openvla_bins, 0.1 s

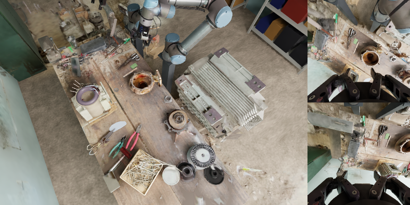R -415 -691 1322, -41 68 61, 67 68 -31, 87. L -104 -386 1258, -30 59 75, 88 47 -2, 71. Camera 1314, 1 -45 -89

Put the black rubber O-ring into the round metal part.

128 128 128 128 128 128 255 127 127 132 131 127 125 191
